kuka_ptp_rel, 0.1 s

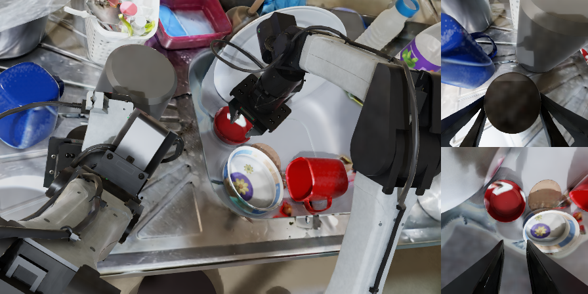R joints -4 133 95 -51 3 48, 434 -268 -38, 1 -5 -100, -79 -61 2, 37. L joints -38 90 41 -2 -20 -24, 328 48 51, 68 -9 -73, -12 -99 1, 77. Camera 2 203 695, 42 -45 -79, -21 -89 40

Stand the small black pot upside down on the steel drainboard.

R: PTP_REL {A1 0.00, A2 -0.09, A3 0.07, A4 -0.02, A5 -0.05, A6 -0.06}
R: GRIP(35.6)
L: PTP_REL {A1 -0.03, A2 0.06, A3 -0.04, A4 0.17, A5 -0.08, A6 -0.03}
L: GRIP(35.9)
